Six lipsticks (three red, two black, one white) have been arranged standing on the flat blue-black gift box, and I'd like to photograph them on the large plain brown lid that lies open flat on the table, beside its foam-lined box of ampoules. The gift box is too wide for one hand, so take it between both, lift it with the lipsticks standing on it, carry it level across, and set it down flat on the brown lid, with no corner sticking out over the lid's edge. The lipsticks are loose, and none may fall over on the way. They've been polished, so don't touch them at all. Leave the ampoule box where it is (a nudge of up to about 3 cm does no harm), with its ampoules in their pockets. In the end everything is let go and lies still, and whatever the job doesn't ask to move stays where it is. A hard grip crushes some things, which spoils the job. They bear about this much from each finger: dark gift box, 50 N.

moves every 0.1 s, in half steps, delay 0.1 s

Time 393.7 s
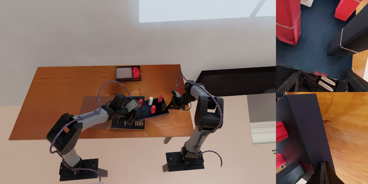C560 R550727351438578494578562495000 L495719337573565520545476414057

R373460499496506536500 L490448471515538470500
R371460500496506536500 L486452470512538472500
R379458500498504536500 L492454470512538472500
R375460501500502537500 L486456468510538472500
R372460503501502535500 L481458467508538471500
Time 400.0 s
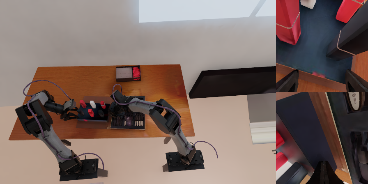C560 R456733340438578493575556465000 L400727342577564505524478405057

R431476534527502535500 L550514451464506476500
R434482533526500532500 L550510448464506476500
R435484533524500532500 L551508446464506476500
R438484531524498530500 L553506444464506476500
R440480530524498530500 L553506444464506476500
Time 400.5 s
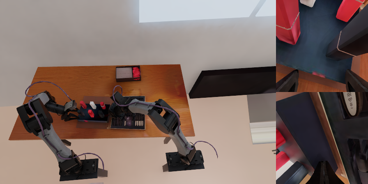C560 R456737340438578494574557464000 L400730342577564504523478405057

R440480530524498530500 L554508442462506475500
R442480530524500530500 L552510442462506477500
R442482530523500527500 L552512440460506477500
R443484528523500527500 L552512440460506477500
R445484529523500527500 L552512440460506477500
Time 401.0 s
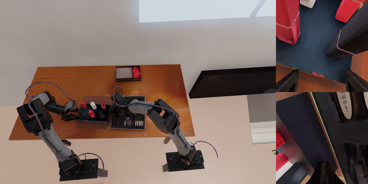C560 R456737340438578494574557464000 L400730342577564504523478405057

R445484529523500527500 L552512440460506477500
R445484529523500527500 L554510440460506477500
R445484529523500527500 L552510440460506477500
R445484529523498527500 L552510440460506477500
R445482529523498527500 L552510440460506477500
R445482529523500527500 L552510440460506477500
R445482529523500527500 L554510440460506477500
R443482528523500527500 L554510440460506477500
R453486529520500523500 L547512445464506478500
R461490530518502520500 L542512450465504480500
R469494530517502516500 L537512455469504481500
R475498529515502514500 L530514457473502484500
R487482530513504513500 L522504466479502485500
R499468533513504513500 L512494472487500485500
R514454528512502513500 L500470480498498483500
R530442521510500512500 L491446486508496481500
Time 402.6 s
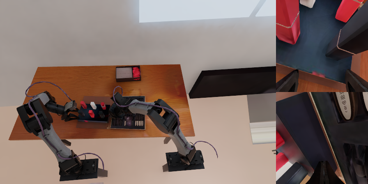C560 R457737339437578494574557464000 L400730342577563505522479405057

R545432518508498510500 L478424489507486479500
R555434512507498506500 L469408493505478479500
R556440504505498503500 L464404494502474480500
R554446497504498499500 L465410492500474480500
R546450496505498497540 L465422490500476484533
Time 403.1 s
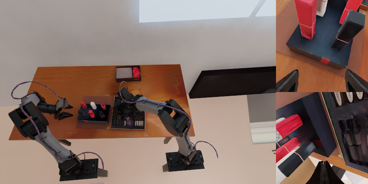C560 R466723339435576494572559463000 L390718344578559522533491406057

R541450499505498497540 L465430490499478485533
R530470503505500497540 L478448489497484487519
R521484505505500497540 L490462490496490489500
R510496510504500499540 L505474487492496488500
R505500513506500499527 L513480487490498488500
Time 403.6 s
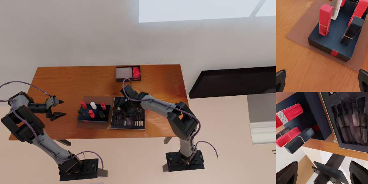C560 R472716336438578491575555462080 L382711345575558533542497409089

R500498518510500502510 L514482485488498487500
R495494521511500505500 L514484483488498487500
R493492523513500507500 L516484483488498487500
R492492525513500507500 L514484483488498487500
R492492525513500507500 L514484483488498487500
R492492525513500507500 L514484483488498487500
R492492525513500507500 L514484485488496487500
R492492525513500507500 L514484485488496487500
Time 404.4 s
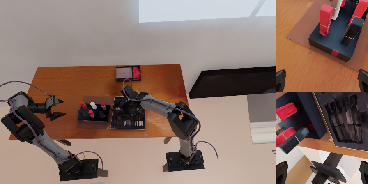C560 R473717335439579490576553462089 L382711344575557532541497409089

R493492523511500506500 L514486485490498488500
R494494519509500504500 L513486487490498488500
R495498511505502503500 L511486486490498490500
R496498509 L511488486490498490500
R496500507 L511488488490498490500
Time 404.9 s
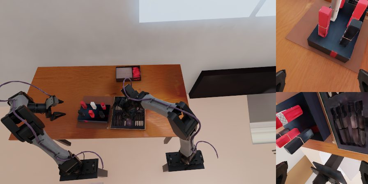C560 R472716338437578493574556464089 L383711344576557532541497409089

R499500506 L511488486490498490500
R499502506 L511488486490498490500
R499502506 L511490486490498490500
R501502506 L511490486490498490500
R501502504 L511490486490498490500
R501502504 L511490486490498490500
R501502504 L511490486490498490500
R501502504 L508490490492498490500
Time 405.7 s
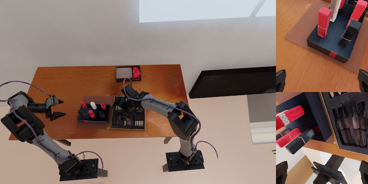C560 R472716338437577493574557464089 L383710344576556531541494409089

R501502504 L506492493493498492500
R501502504 L505496497
R502504502 L503500497
R502504502 L502502498
R502504500 L502502498
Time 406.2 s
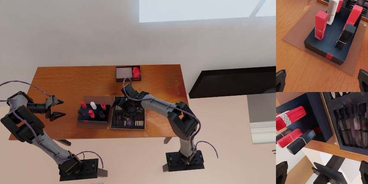C560 R472716338437577494574558464089 L384709343577555531542492410089

hold
R502504500
R502504500 L502502498
R502504500
R502504500
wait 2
L500504500
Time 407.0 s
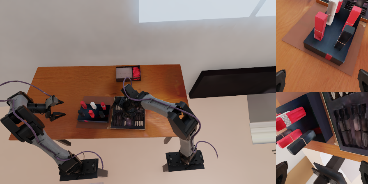C560 R472716338437577494574558464089 L384708343578555531542491410089

L500504500
L500504500
hold
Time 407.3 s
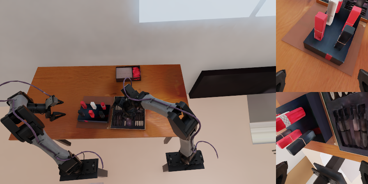C560 R472716338437577494574557464089 L384708343578555531542491410089

done
